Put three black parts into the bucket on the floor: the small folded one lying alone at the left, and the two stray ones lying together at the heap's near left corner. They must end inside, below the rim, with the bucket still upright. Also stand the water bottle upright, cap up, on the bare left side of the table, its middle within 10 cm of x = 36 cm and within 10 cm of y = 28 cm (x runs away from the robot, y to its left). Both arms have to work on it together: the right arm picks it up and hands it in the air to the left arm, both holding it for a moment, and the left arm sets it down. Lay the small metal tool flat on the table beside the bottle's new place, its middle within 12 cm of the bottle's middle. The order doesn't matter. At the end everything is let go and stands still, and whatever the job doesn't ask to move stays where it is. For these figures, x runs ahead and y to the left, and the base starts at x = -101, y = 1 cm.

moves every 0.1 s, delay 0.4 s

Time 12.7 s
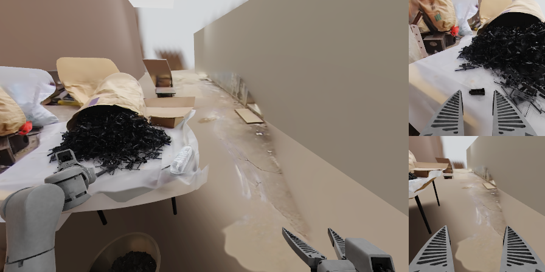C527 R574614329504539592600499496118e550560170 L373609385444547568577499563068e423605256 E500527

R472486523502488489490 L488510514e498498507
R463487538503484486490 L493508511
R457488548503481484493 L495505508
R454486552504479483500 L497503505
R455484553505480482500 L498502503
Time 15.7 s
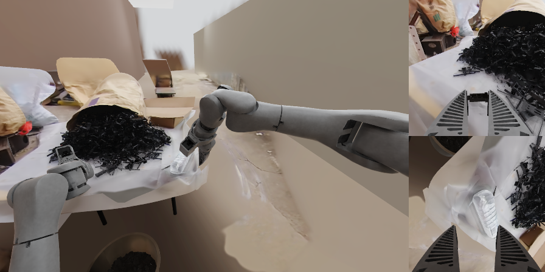C527 R486598404475583550426450545088e580545321 L366608392443547568577500564044e421603262 E500527

R484492504501493494500
R493499500500497497500
R497500499e496492499
Re500492500
R498497501
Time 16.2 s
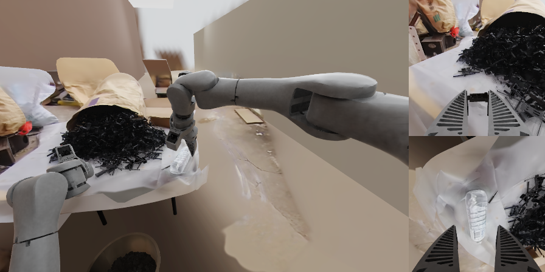C527 R475596410488587548407473526088e558530325 L367608392443547568577500564044e421603262 E500527

hold
hold
hold
R499504501500499500495 L504500494500500500490
R499508503500499500495 L508501488
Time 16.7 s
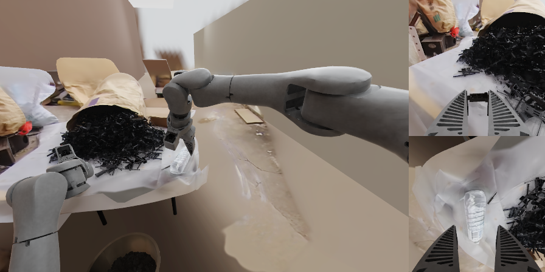C527 R474596410489587547406475524088e555528325 L367608392443547568577500564044e422603262 E500527

R500519507 L518504474500501500490
R499526512500498499500e491506498 L525506462
R498529513e487508497 L532508451500502500490
R495524513 L537509445
R496526511 L538510442500502500490e528503433
R497526510 L537510442
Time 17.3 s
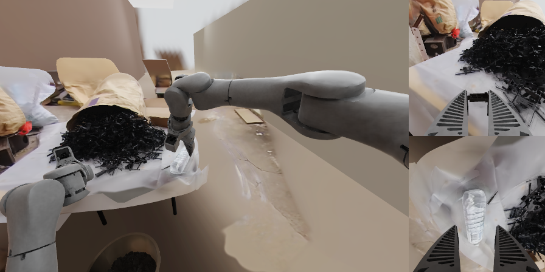C527 R474601412488587547406474524083e553530324 L371606385443546569577500564044e425605255 E500527

R497520507 L533521449500501500490
R497516504 L528530456500501501490
R499510502 L522547467499503501490
R500506500 L517558477498503501490e501472449
R501503500500499500490 L514567484494503500490e505486475
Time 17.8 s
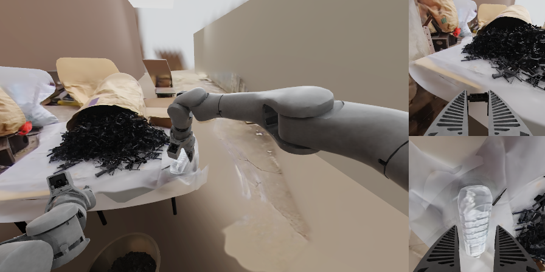C527 R473613419488587547406474523083e545536322 L389609359445544571579499561044e435606226 E500527

R501502500500499500490 L514570490492502498490
R501502500500500499481 L512569495489502497490
R500502500500500499481 L512567498486502495490
R500502499500499499481 L513566501485503495490
R501502499500499499481 L512565502485502495490
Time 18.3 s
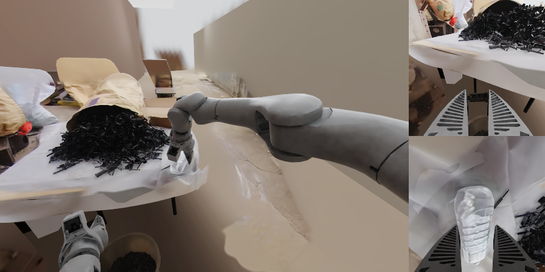C527 R472616420487587547406474523074e542539321 L399634348448546572582502558044e435596202 E500527

R501501499500499499481 L512566501484502495490
R501501499500500500490 L512566502485502495490
R501501499500500500490 L511562502486502495490
R501501500500500499490 L511559502487502495490
L511552503490502496490
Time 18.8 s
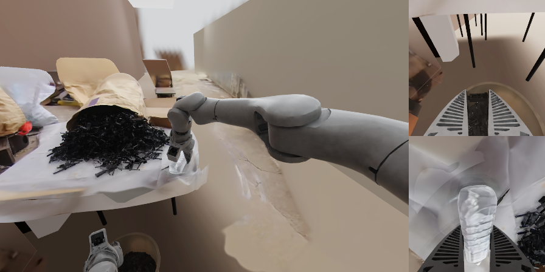C527 R472616421487587547406474523060e541539321 L405665346454565561584509554044e436601211 E500527

L509547503492502497490
R501501499 L507538503494501498490
L505531503496501499490e503504519
L504521503
L504514502498500499490
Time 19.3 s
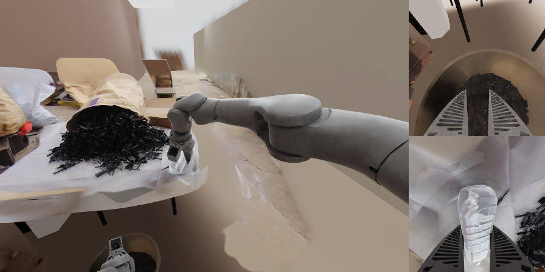C527 R472616421487587547406474522060e542539321 L410697345462581544586515548044e436607228 E500527

L502506502499500499524
L502502501500500500524
L502502499500500500517
L501501499
hold
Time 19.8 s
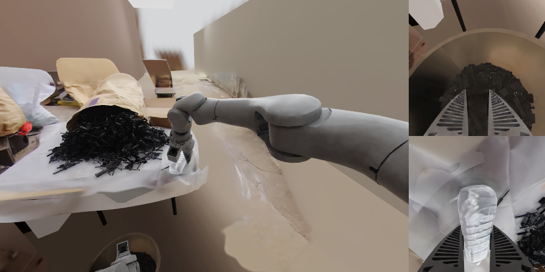C527 R472616421487587547406475522060e542539321 L412711346464585538587516546044e436608236 E500527

hold
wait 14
R501497500 L501496500500501500490
R501493500 L501491499501502500490
R502483500502499500490 L502478498503504501483
R500473501504497500490e522483508 L503468497504505501488
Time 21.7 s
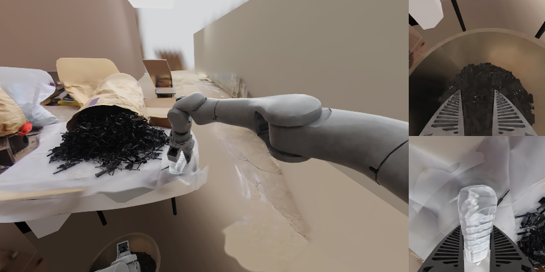C527 R472616421487587547406475522060e542539321 L412711346464585538587516546067e436608235 E500527

R506463509509495500490 L506457496505507501495
R511460513513493499490 L508450497507510501500
R518460516518490499490 L510443498509512502500
R523461519521487499490 L512440498510514503500
R525462518522486499490 L514438499510515503500
